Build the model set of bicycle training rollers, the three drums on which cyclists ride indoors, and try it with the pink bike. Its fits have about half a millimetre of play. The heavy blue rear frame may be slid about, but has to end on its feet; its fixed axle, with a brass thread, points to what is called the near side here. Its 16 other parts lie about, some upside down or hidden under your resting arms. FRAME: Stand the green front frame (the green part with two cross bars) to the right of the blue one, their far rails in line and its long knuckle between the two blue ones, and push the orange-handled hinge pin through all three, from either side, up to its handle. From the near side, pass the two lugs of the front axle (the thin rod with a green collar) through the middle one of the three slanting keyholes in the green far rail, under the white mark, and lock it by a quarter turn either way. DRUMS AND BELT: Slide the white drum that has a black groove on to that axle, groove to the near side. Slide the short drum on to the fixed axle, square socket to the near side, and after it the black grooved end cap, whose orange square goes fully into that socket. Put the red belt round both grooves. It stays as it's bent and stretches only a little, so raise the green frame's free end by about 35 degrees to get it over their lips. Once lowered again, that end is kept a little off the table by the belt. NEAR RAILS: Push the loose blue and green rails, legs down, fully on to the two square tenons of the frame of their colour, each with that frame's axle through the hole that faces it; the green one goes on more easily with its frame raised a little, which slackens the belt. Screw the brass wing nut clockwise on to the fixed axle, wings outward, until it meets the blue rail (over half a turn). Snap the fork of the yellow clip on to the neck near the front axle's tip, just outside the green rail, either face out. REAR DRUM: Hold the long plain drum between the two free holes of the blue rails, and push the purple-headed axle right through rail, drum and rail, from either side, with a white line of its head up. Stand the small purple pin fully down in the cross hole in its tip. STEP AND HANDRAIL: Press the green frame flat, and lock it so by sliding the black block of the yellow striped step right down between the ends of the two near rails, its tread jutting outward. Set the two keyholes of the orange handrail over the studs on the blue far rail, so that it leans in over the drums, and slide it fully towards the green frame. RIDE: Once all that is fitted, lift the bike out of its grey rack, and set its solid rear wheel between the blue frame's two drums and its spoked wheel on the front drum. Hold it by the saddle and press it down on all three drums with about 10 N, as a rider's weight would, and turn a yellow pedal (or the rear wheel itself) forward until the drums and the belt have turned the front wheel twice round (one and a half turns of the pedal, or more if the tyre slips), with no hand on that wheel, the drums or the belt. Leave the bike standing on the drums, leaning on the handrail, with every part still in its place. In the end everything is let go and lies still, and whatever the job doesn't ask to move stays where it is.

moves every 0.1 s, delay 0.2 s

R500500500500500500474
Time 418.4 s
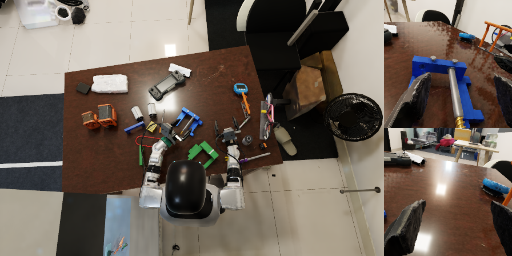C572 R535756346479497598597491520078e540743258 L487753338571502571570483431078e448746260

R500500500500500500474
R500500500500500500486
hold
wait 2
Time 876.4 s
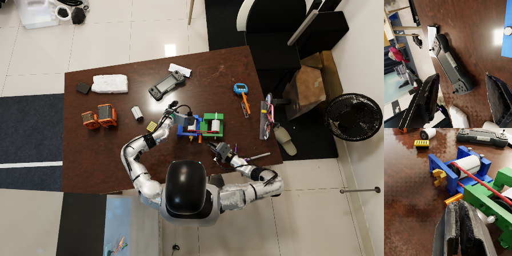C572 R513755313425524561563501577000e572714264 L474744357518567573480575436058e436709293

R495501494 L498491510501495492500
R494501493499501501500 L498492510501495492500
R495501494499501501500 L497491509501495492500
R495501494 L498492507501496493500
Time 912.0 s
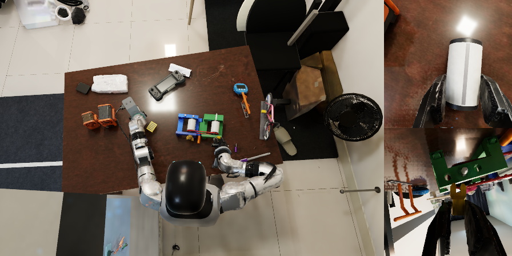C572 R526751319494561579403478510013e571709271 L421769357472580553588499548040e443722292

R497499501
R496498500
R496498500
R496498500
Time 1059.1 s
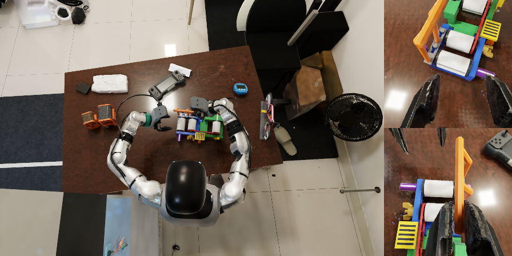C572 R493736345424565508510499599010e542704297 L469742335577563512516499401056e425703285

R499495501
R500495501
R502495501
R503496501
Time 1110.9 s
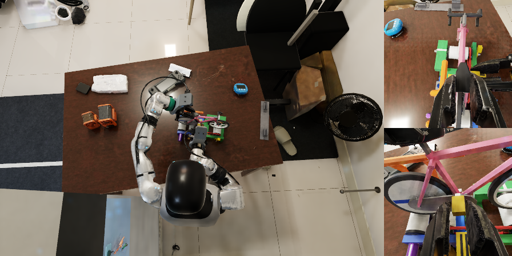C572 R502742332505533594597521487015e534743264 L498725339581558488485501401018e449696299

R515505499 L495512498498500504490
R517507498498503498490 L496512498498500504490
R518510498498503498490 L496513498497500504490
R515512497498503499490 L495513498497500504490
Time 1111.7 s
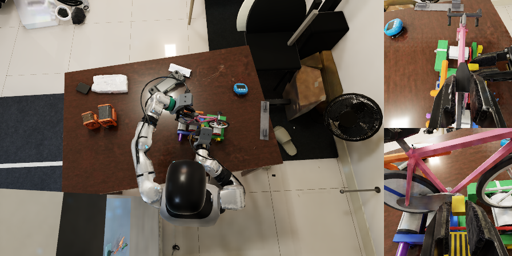C572 R506744332503532595597524489015e539743261 L498725339581558488485501401018e449696299

R505521496496501497490 L495513498497500504490
R503521496496500497490 L495513498497500504490
R501521496496499497490 L495513498497500504490
R498521496496499497490 L496512497497500504490
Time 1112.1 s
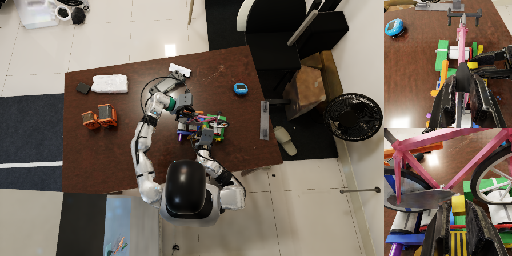C572 R508747332504531595596524488015e540743259 L498725339581558489485501401018e449696299

R496520496497499498490 L496512497497500504490
R494519497497499498490 L496513497497500504490
R492517497497498499490 L495513497497500504490
R489515497497498499490 L496512496497500504490
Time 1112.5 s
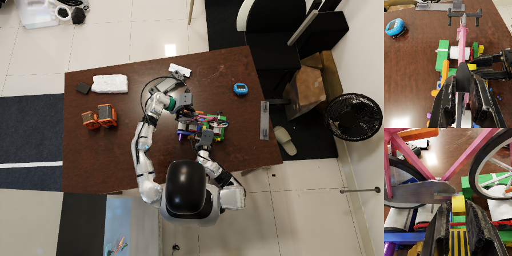C572 R508750332505531595597523487015e540743258 L498725339581558489486501401018e449696299

R488512497498498500490 L496513496497500504490
R489510497498498500490 L495512497497500504490
R489508497498497500490 L495512497497500504490
R487506498498497500490 L495512497497500504490
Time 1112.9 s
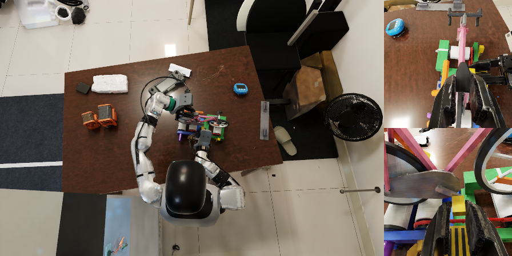C572 R507753332506531595596523487015e538744258 L498725339581558489486502401018e449696299

R487506498498497500490 L496512497497500504490
R487504498499498499490 L495512497497500504490
R488502499 L495512497497500504490
R489502499 L496513496497500504490
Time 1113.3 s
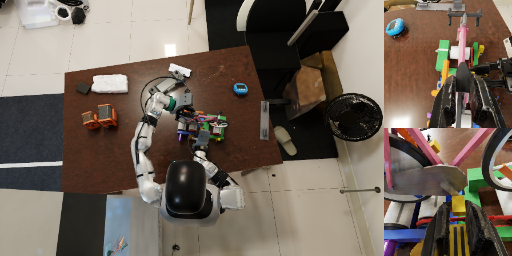C572 R505755333506532595597522486015e536744259 L498725339581558489486502401018e449696299

R491501498 L496512497497500504490
R493500498 L495512497497500504490
R493500498 L495512497497500504490
R493500498 L496512497497500504490
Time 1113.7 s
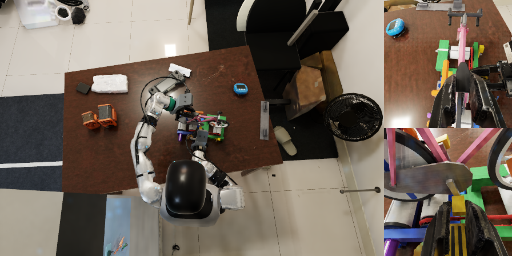C572 R504755333506532594597521486015e535744259 L498725339581558489486502401018e449696299

R493500498 L496512497497500504490
R493500498 L495512497497500504490
R493500498 L496512497497500504490
R493500498 L496512497497500504490
R494500498 L495512497497500504490
R494500499 L496512497497500504490
R495500499 L496512497497500504490
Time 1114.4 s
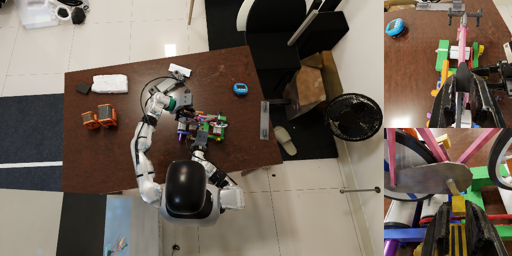C572 R504755333507532594597521486015e535744259 L498725339581558489486502401018e449696299

R496500499 L496512497497500504490
R496500499 L496512497497500504490
R497500499 L496512497497500504490
R497500499 L496512497497500504490
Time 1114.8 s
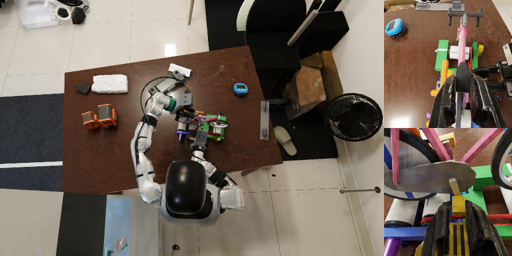C572 R503755333506532594597521487015e535744259 L498725339581558489485502401018e449696299

R497500499 L496512497497500504490
R497500499 L496512497497500504490
R497500499 L496512497497500504490
R497500499 L496512497497500504490
R497500499 L496512497497500504490
R497500499 L496512497497500504490
R497500499 L496512497497500504490
R493498500 L496512497497500504490
R489497501 L496512497497500504490
R484494501501498502490 L496512497497500504490
R483491502502498502490 L496512498497500504490
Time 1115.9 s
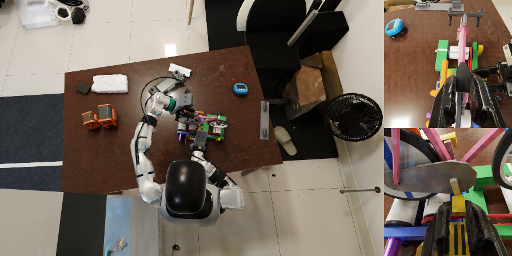C572 R502755333506533594597521487015e534744259 L498725339580558489485501401018e449696299

R486489503503499502490 L496512498497500504490
R488487503503499501490 L496512498497500504490
R492487503 L496512498498500504490
R494486503 L496512498498500504490
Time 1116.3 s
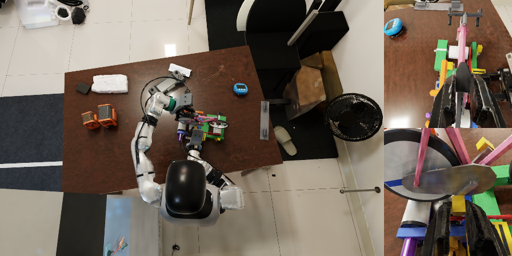C572 R497753333505532595596523487015e531743261 L498725339580558488485501401018e449696299

R496485503502500500490 L496512498498500504490
R497484503 L496512498498499504490
R500482503502501502490 L496512498498499504490
R502483503 L496512498498500504490
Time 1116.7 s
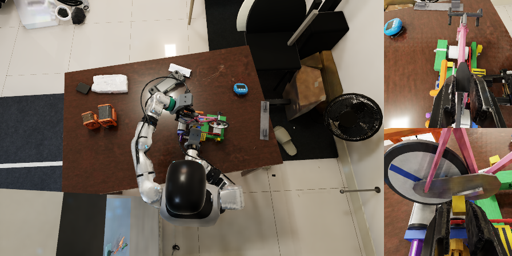C572 R496750333506532595597521487015e530743262 L498725339580558488485501401018e449696299

R505483503501501501490 L496512499497499504490
R508483503 L496512499497500504490
R510483502502502501490 L496512498498500504490
R513485502502503501490 L495512498498500504490
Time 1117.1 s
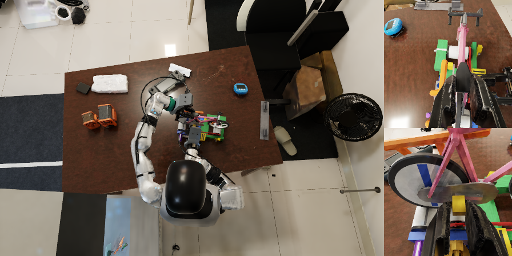C572 R496747333506533594597520487015e529743263 L498725339580558488485501401018e449696299

R516487502502503501490 L496512498498500504490
R518489502502503501490 L496512499498499504490
R519492501501503500490 L496512499498499504490
R520494501501504500490 L496512498498499503490
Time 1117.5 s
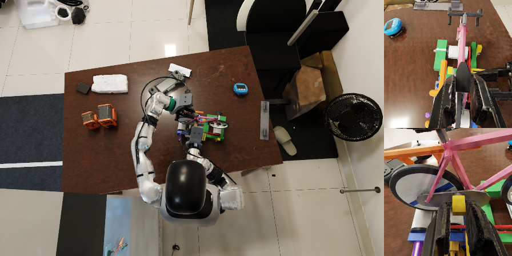C572 R498744333505533594597520488015e531743264 L498725339580558488484500401018e449696299

R521497500500504500490 L496512499498499503490
R523500500500505500490 L496512499498500504490
R522503500499504500490 L496512499498500504490
R522506499499504499490 L496512499498499504490
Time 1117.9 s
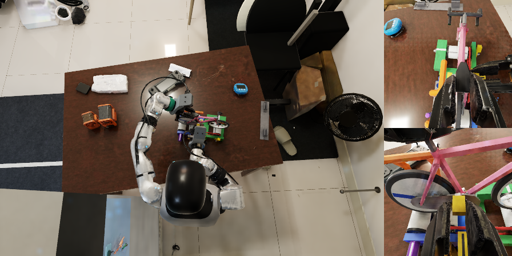C572 R501743332503533594597520490015e533743263 L498725338580558488485500401018e449696299

R521510499499504499490 L496512499498499504490
R521512498498504498490 L496512499498499504490
R518512499498504497490 L496512499498499504490
R517514499497504496490 L496512499498499504490
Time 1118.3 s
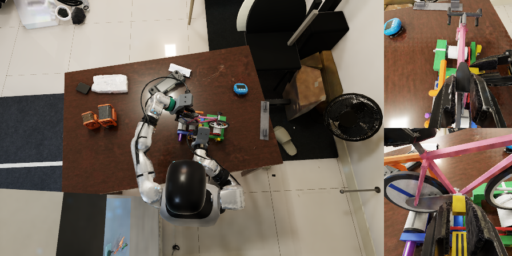C572 R504743332501532595597523491015e536743261 L498725338580558487484500401018e449696299

R517517498497505497490 L496512499498499504490
R517518498496505496490 L496512500498499504490
R516520499496504495490 L496512499498499504490
R515521499496504495490 L496512499499499504490
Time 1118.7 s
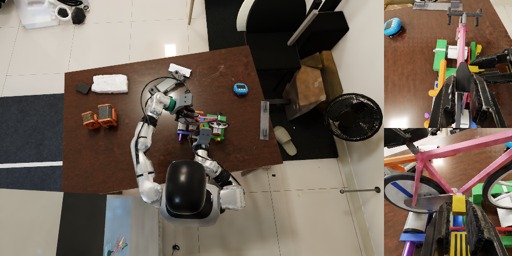C572 R504743332500530595596526492015e537743260 L498725338580558487485500401018e449696299

R515520499496504495490 L496512499499500503490
R515520499495504494490 L496512499498500503490
R515520499495504493490 L496512500498500504490
R515520498494504493490 L496512499498499504490
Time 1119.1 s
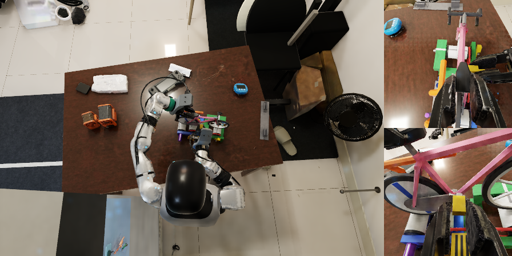C572 R504743332500527596596529492015e538743259 L498725338580558488485500401018e449696299

R515520498494504493490 L496512499498499504490
R515520498494504493490 L496512498498500504490
R515520498494504493490 L496512499498500504490
R515520498494504493490 L496512498498500504490
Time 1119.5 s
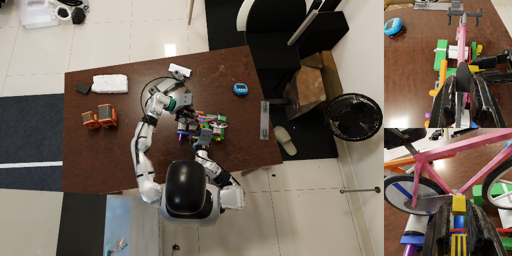C572 R505743332500527596596528492015e538743259 L498725339580558488485500401018e449696299

R515520498493504493490 L496512498498500504490
R515520498493504493490 L496512498498500504490
R515520498493504493490 L496512498498500504490
R515520498493503493490 L496512498498500504490
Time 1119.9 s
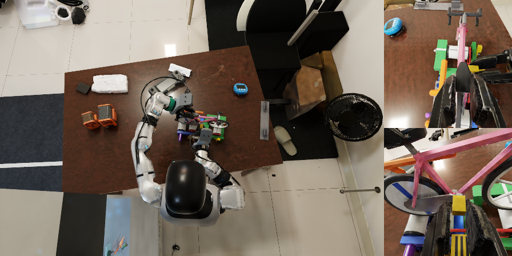C572 R505743332500526596596528492015e538743259 L498725339580558488485500401018e449696299

R515520498493503493490 L496512498498500504490
R500500500500500500490 L496512498498500504490
L496512498498500504490
R503503500 L496512498498500504490
R505504500 L496512498498500504490
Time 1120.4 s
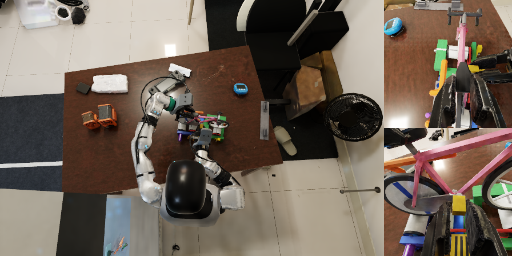C572 R504743332500526596596528493015e538743259 L498725339580558488485500401018e449696299

R505505500 L496512498498500504490
R514508500495505493490 L497512498498500504490
R522512500490508488490 L498513498498500504490
R527517499490509488490 L498513498498500504490
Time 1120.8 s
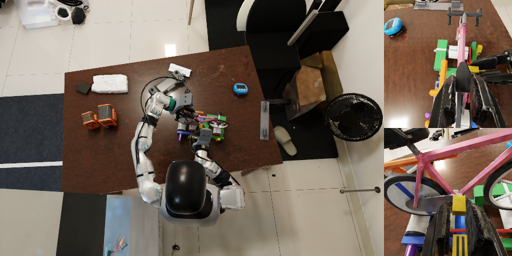C572 R504743332500527596596528492015e538743259 L498725339580558488485500401018e449696299

R528522497491508492490 L499514498498500504490
R526524496493506494490 L499514498498500504490
R524525496494505495490 L498513498498500504490
R520526496494505495490 L498513498498500504490
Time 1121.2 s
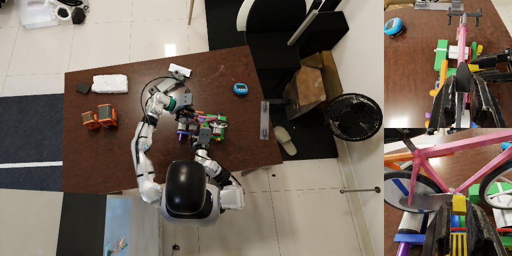C572 R506744332503531595597522490014e538743260 L498725339580558488485500401018e449696299

R517526496494504496490 L498513498498500504490
R513526496494503496490 L498514497498500504490
R511525496495503496490 L498514497498500503490
R509524496495502496490 L498514497498500503490
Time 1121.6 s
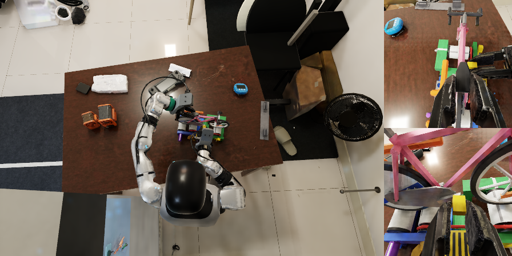C572 R508748332504532595597522489014e539743258 L498725339580558489486501401018e449696299

R507523495495502496490 L498513498498500504490
R504521496496501497490 L498513498497500504490
R502521496496501497490 L497513498497500504490
R499519496496500497490 L498513497497500504490
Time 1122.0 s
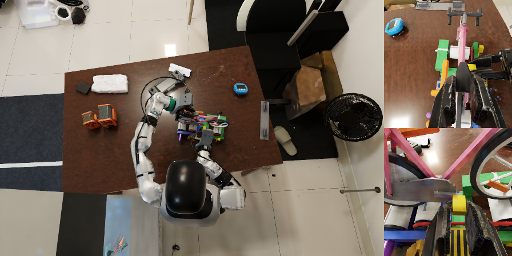C572 R508751332504532595597522489014e539743257 L498725339580558489486501401018e449696299

R497519496496500497490 L498513497498500504490
R495517496496500498490 L498513497498501504490
R493515496497500498490 L498513497498500504490
R492512497497499498490 L497513498498500504490
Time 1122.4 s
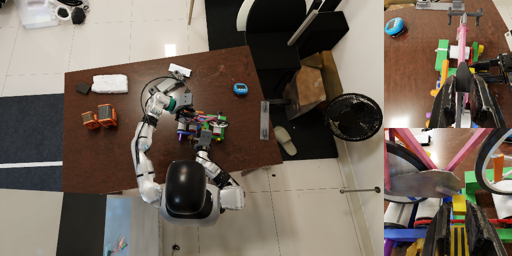C572 R506754332504532595597522488014e538744257 L498725339580558489486501401018e449696299

R490509498498499499490 L499513497498500504490
R489506498 L497513498497500504490
R488504499500499500490 L499513497497500504490
R488501500 L497513498497500503490
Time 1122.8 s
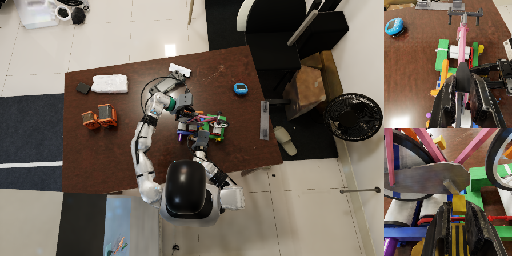C572 R504755333505532595597522488014e535744258 L498725339580559489486501401018e449696299

R487498500 L499513497498501503490
R488495500501499500490 L497513498498500503490
R489493501 L498513497498500504490
R490491502 L499513497498500504490
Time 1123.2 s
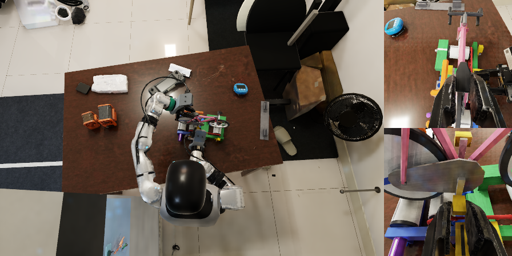C572 R501755333505532595597522488014e533744259 L498725339580558489485501401018e450696299

R491489502502499500490 L498513498497500504490
R493487502503500501490 L498513498497500504490
R495485503503501501490 L497513498498500504490
R497483503503501501490 L498513497498500504490
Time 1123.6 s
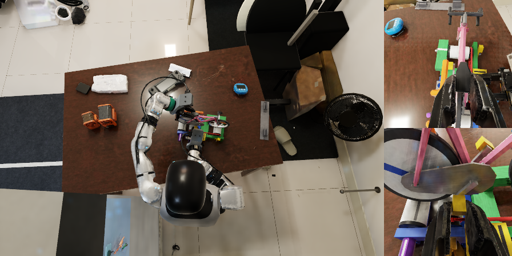C572 R498754333505532595597521488014e531744260 L498725339580558489486501401018e449696299

R499482503503501501490 L498513497498500504490
R502482503503502501490 L498513498498500504490
R505482503503503501490 L498513498498500504490
R509483503502504501490 L497513498498500504490
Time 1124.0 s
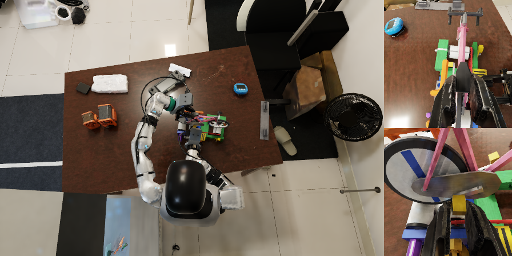C572 R496751333505532595597520488014e529743261 L498725339580558489486501401018e449696299

R511484503502505501490 L498513497498500504490
R514486503502505501490 L498513497498500503490
R517488503501506500490 L498513498498500503490
R518490502501505500490 L498513498498500504490e503500501
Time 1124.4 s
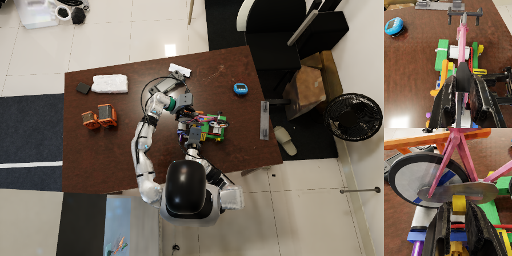C572 R496747333505531595597520489014e529743262 L498725339580559489486501401018e449696299

R520491502500506499490 L498513498497500504490
R522493501500506499490 L498513497497501504490
R523496501499506498490 L497513497497500503490
R521498501500506498490 L498513497498500503490
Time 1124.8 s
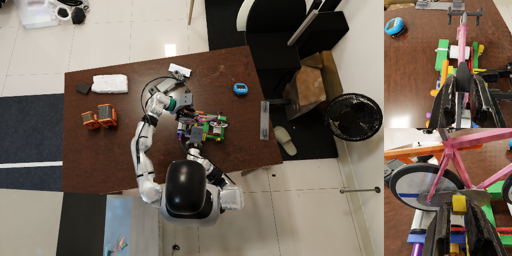C572 R498744333504532595597520489014e530743263 L498725339580559489486501401018e449695299

R521500501499507498490 L499513496498501503490
R522502500499507499490 L498513497498500504490
R523502500499507498490 L498513497497500504490
R521503499498506498490 L498513497497500504490
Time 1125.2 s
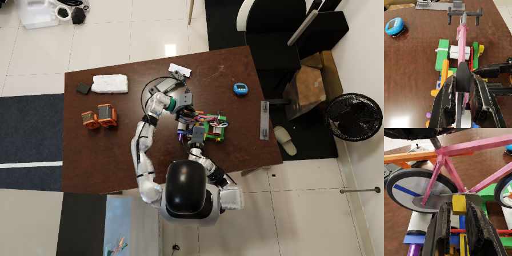C572 R500743333505531595597519489014e532743263 L498725339580558489486501401018e450695299

R519505498497505498490 L497512498497500504490
R518505498497504499490 L498513497497501503490
R516505498498503500490 L497513497497501503490
R514505498498503500490 L497513497498500503490
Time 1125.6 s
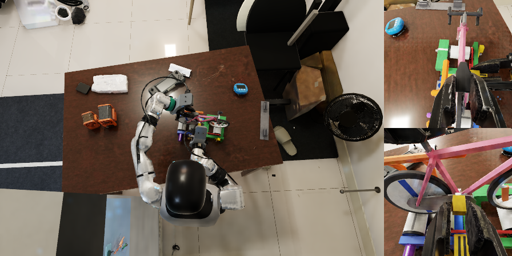C572 R503743333505532595597519488014e533743262 L498725339580559489486501401018e450695299

R512505498499503499490 L498513497498500504490
R511505499498504499490 L499513496498500504490
R511504499499504499490 L497513498497500504490
R512504500498504499490 L498513498497500504490
